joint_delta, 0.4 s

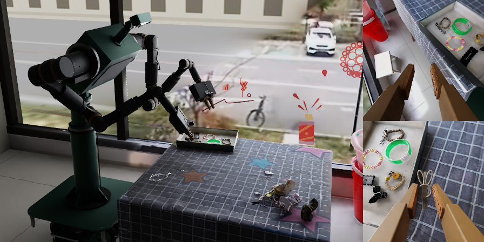R joints 154 -132 46 70 -30 -81 -150, 418 59 87, 53 23 -82, 33 -94 -5, 18. L joints -135 -93 87 -142 -19 104 23, 416 415 127, 56 -31 -77, -50 -87 -1, 20. Camera 1005 -1675 832, -32 88 -34, 94 34 0

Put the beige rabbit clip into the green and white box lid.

R570505441362597694445482 L498500503501499504499499
